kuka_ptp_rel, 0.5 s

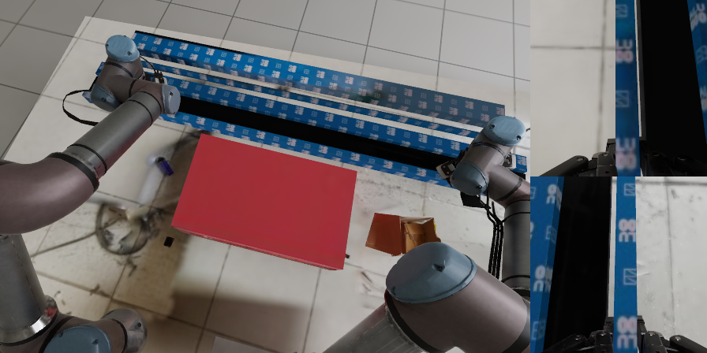R joints 67 -45 71 -122 -103 -115, 745 -562 53, 0 -23 -97, -100 -3 0, 25. L joints 94 -49 77 -119 -77 93, 714 557 53, 0 23 -97, 100 2 0, 25. Camera 277 -36 938, 32 9 -94, 28 -96 0

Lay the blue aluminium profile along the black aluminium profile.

R: PTP_REL {A1 -0.21, A2 -2.59, A3 -1.78, A4 4.61, A5 0.41, A6 0.15}
R: GRIP(84.0)
L: PTP_REL {A1 0.07, A2 -2.61, A3 -2.06, A4 4.79, A5 0.00, A6 0.09}
L: GRIP(87.6)
